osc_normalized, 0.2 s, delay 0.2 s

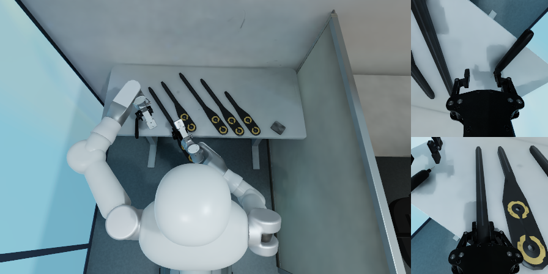R 518 151 14, 72 50 -49, 57 -82 0, 24. L 553 312 92, 7 5 -100, -58 82 0, 47. Camera -4 -19 1202, 38 0 -93, 5 -100 2

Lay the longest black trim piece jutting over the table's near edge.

[-0.065, -0.046, 0.006, 0.003, 0.002, -0.003, 0.69, 0.000, 0.000, 0.000, 0.000, 0.000, 0.000, -0.31]
